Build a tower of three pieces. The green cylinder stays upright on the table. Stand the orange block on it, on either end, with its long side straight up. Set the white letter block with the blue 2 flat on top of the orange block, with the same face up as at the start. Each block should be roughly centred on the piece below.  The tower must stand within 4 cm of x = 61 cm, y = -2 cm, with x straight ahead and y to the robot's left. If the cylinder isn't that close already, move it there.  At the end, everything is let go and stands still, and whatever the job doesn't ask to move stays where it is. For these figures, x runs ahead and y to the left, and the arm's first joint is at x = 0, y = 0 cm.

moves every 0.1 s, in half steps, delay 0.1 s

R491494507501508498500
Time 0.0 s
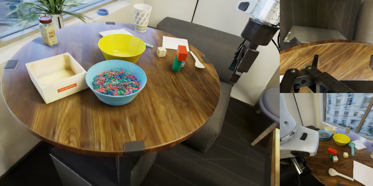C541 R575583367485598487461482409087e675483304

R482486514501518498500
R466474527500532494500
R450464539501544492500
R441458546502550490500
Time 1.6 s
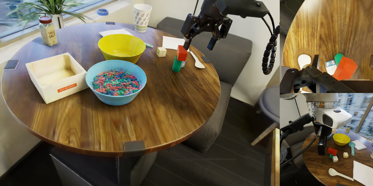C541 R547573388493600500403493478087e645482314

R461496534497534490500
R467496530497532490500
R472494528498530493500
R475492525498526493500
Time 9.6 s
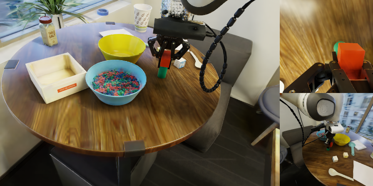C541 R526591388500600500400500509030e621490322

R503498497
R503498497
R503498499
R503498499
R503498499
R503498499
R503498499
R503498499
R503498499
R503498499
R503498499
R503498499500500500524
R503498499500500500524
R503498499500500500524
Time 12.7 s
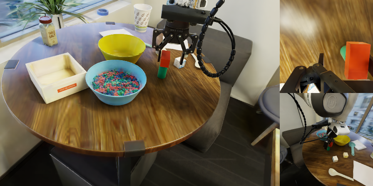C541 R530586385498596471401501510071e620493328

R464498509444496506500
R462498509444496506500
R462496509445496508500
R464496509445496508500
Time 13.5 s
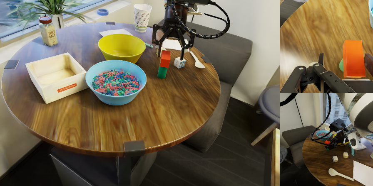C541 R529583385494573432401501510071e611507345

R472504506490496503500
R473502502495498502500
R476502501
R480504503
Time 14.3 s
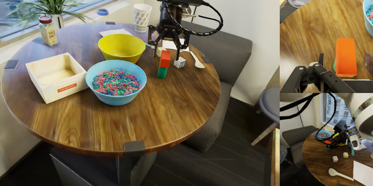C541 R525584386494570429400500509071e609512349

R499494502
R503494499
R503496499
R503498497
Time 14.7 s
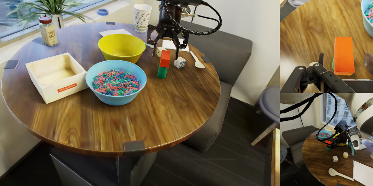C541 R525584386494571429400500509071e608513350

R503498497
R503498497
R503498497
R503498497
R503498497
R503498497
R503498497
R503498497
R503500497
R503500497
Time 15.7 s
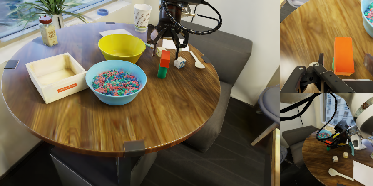C541 R525583386494571429400500509071e608512350

hold
hold
hold
hold
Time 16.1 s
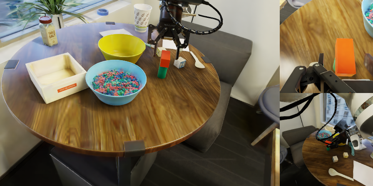C541 R526583386494570429400501509071e609512349

hold
hold
R497502501502498501460
R497502501502498501460
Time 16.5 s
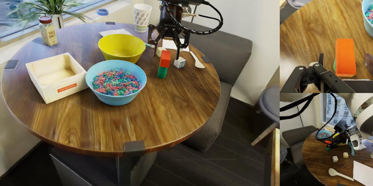C541 R526583386494570429400501509069e609512349

R497502501502500501460
R497502501502500501460
R497502501502498501460
R497502501502500501460
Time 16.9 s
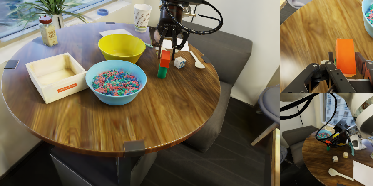C541 R526583386494570429400501509033e609512349

R497502501502500501467
R499504502500500500471
R499504502500500500471
R501504503500500500471
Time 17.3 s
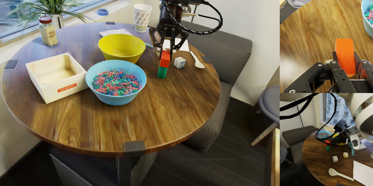C541 R525583386494571429400500509029e609511349

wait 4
R499492502504498500490
R499482502511498500490
R499470502524498499490
R502458501534498496490
R507454494545498496490
R508452490550500494490
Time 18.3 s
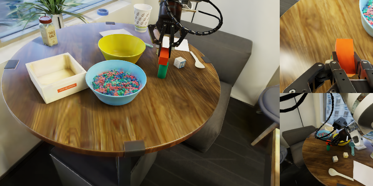C541 R524580388494580440400499508029e610507344

R511458487552502493490
R515462484552502493490
R517474485552502493490
R518480488552504493490
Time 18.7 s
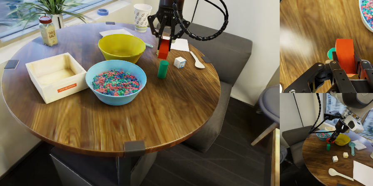C541 R523575388496593464400499507029e614498333

R518490488552504493490
R517494490552504493490
R517496490552504493490
R514496491552502495490
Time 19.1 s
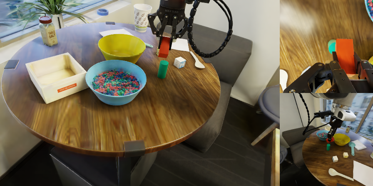C541 R523574388499600490400500508029e620491324

R514494493553502495490
R513492494553502495490
R510490495553504497490
R509490495553504497490
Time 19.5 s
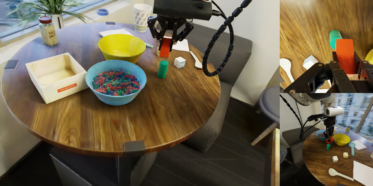C541 R524574388502598518400501507029e625487318

R508490497555502498490
R506488496555502498490
R503490497554502500490
R503490497554502500490
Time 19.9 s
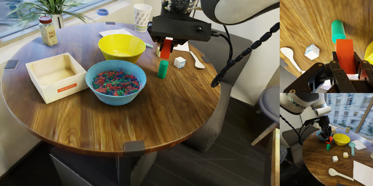C541 R525574387505590544400502508029e629486314

R502494501551502501490
R501496503549502500490
R499498502540502501490
R499498504530502501490
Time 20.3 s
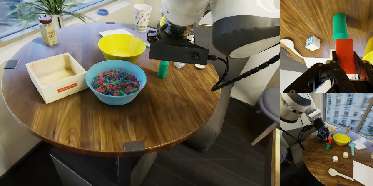C541 R525576387506576564400502508029e629485312

R498496506519502501490
R496494509512504503490
R494492510510504502490
R492492510507502503490
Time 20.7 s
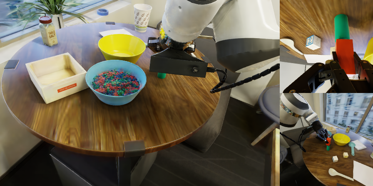C541 R526578386506573568400501508029e629485312

R490492509507502503490
R490494509506502502490
R488492508506502502490
R488492508506502502490
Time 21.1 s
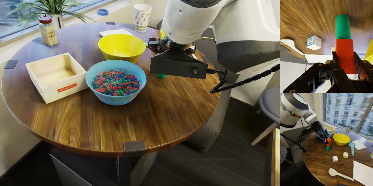C541 R526579386506573568400501508029e629485312

R486492507506502502490
R486492509506502502490
R486492509506502502490
R486490509506502502490
R486490507
R488492508
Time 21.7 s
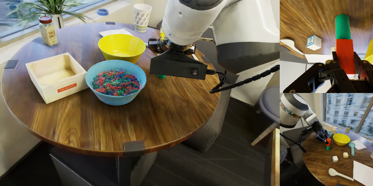C541 R526578387506572569400500508029e629485312

R491494507
R495496507
R500498506
R503498503
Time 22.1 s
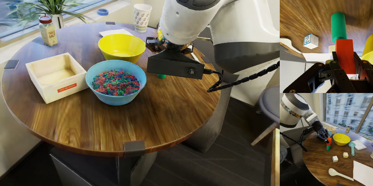C541 R524578387505571570400500508029e628486312

R506498502
R504498500
R503498499
hold
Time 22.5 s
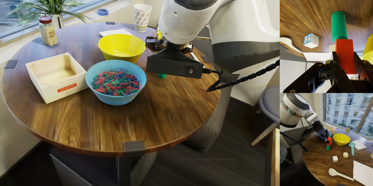C541 R525578388506571570400500509029e627486312

hold
R503500497
R506502496
R508504497
R509506495
R509508495
R509508495
R509510495
R508510497499500497490
R508510497
R506510496
R506510496
R503508497
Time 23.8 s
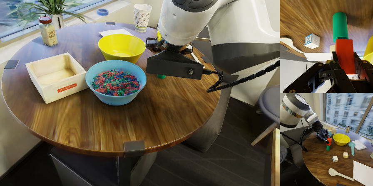C541 R525579387507571570400501509029e627486312

R503506497498500499527
R503504497500500500527
R501502498500500500527
R501502498500500500520
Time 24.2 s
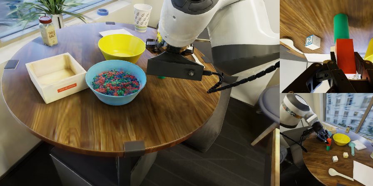C541 R525579387508571570400502509044e627486312

R501500498500500500512
hold
hold
hold
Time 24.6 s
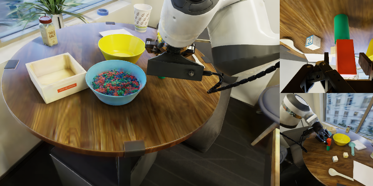C541 R525579387508571570400502509056e627486312

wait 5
R500482496494494500510
R499466491487490499510
R500442489477480498520
R503422488467474496512
R509418506461468495513
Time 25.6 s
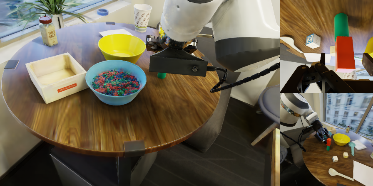C541 R526575385505575566400504503075e631485312

R514424525457464494505
R521436540455462493500
R520446549455462493500
R522460554455460493500
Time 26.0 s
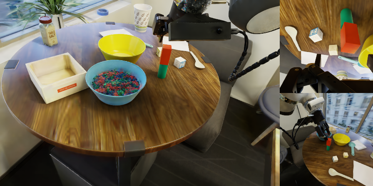C541 R530564389500588548401508487080e638483312

R523470556457460494500
R536490561458460492500
R545506567459462490500
R529510552471470493500
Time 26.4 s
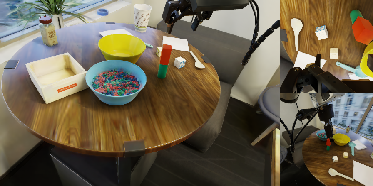C541 R537562396497596528406506468080e640483315

R526520555471472493500
R526530553469470492500
R520554549469472492500
R513570548472476495500
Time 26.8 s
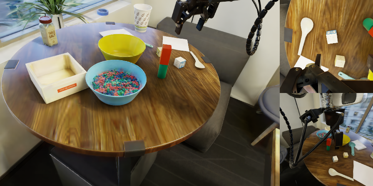C541 R544567402498599513411504455080e637484318

R501558537482482497500
R490560524487486499493
R484552518491488501493
R482548514493490502495
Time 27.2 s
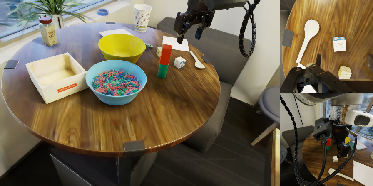C541 R546577404501600504414503449073e632486321

R484544518494492504500
R484534519496494505500
R486528520496496505500
R486524520498496506500
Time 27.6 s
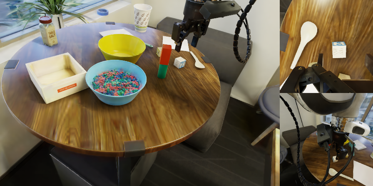C541 R546583404503600502415503447074e629487322

R486522518498496506500
R486520518498496506500
R486520518497496507500
R486520518497496507500
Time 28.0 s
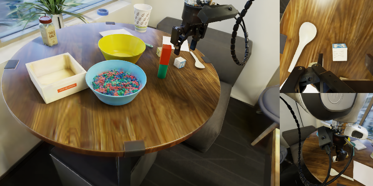C541 R545586404503600500416503446074e627488323

R488518519499496508500
R489512517500496506500
R489508517500496506500
R488504515500496506500
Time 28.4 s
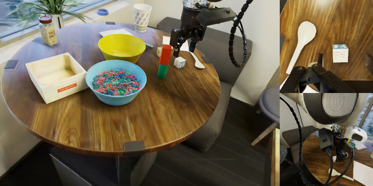C541 R545588405503600500416503446074e626488324

R488502515500496506500
R488502515500498506500
R488502515500498506500
R490502513500498506500
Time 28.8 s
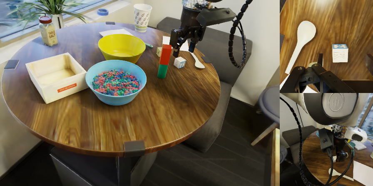C541 R545589405502600500416502445074e626488324

R493502512
R495500507
R495498502
R496498500
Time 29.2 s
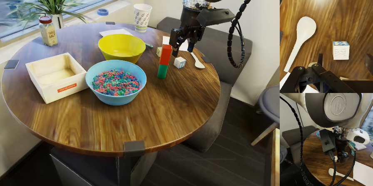C541 R544589407500600500417500445074e626489325

R496498500
hold
hold
hold
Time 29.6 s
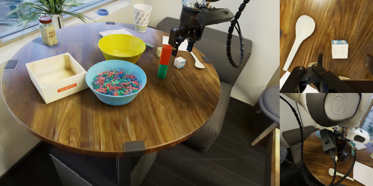C541 R544589407500600500417500444074e625489325

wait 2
R503514499
R503530497500498500500
R505548498500496500500
R505562498500494500500
R506558496500494500493
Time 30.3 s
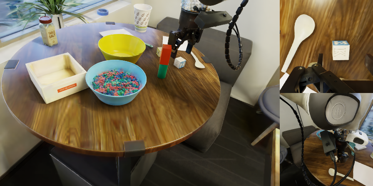C541 R544593407500600499418500443074e623490325

R507548494500496500493
R507528494501498503495
R505512493
R507502494
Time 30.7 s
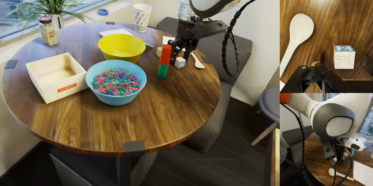C541 R544599407501600499418501443067e621491327

R507500494
R507500492501498503460
R506500491499498502460
R506500490499498502460
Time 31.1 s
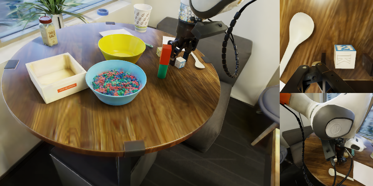C541 R544600408501600500418500442055e621491326

R506498491499500502460
R505496493500500500460
R504494495500500500462
R501496496500500500469
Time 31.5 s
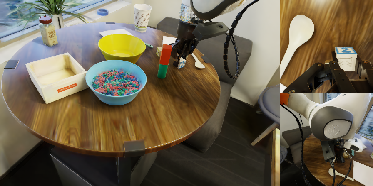C541 R544600407500600499418500442031e622491326

R501498498500500500469
R500500500501500498469
hold
hold
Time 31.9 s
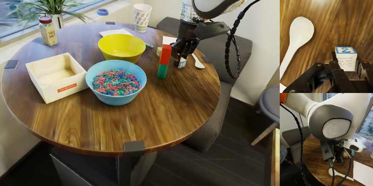C541 R544599406500600499419499442031e623490326

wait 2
R499480502
R498460499
R495422496501506498490
R493390491501514498490
R488364487501528498490
R486352482501540496490
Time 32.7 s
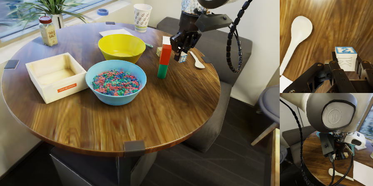C541 R543588405498600499416498446030e626488324

R480362475500548496490
R476378473500554494490
R468412468500556494490
R460438465501558492490
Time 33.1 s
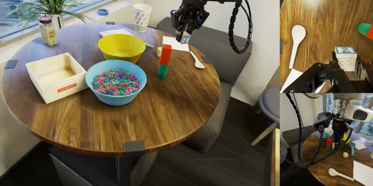C541 R539568400497600499406496467030e630486321

R454464458501556492490
R451478455501552492490
R462490470501538492490
R465500475501532492490
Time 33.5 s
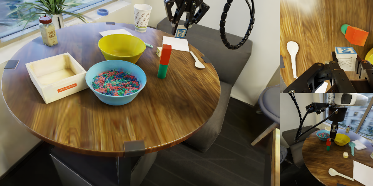C541 R532563392496600499401496490030e629486320

R469506481501528492490
R470510484501526492490
R472510485503522493490
R475510488503518493490
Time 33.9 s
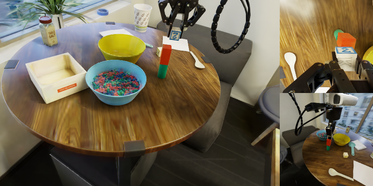C541 R528564388497600499400497501030e628487319

R478510491503514493490
R480510496502512494490
R484508502502510494490
R489508506502508494490
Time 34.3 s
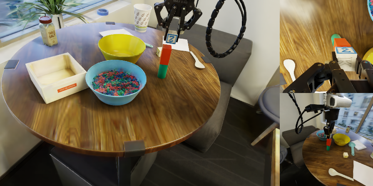C541 R526565386498600498400498506030e626487319

R490510509504506495490
R490510509504506495490
R490510509503506497490
R490510509503506497490
